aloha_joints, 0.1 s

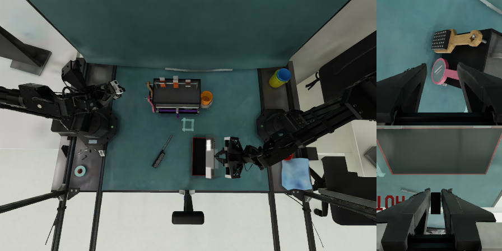R joints 34 -9 35 156 -43 50, -151 -131 145, 2 47 -88, -100 2 -1, 10. L joints -8 -46 49 38 74 -127, 97 276 230, 56 -32 -77, 22 -83 51, 32. Camera -154 5 783, 21 -1 -98, 1 -100 1
[-0.140, -0.809, 0.852, 0.671, 1.296, -2.215, 0.48, 0.588, -0.154, 0.610, 2.719, -0.747, 0.864, 0.15]

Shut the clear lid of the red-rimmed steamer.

[-0.140, -0.809, 0.852, 0.671, 1.296, -2.215, 0.48, 0.492, -0.021, 0.445, 2.878, -0.813, 0.668, 0.08]
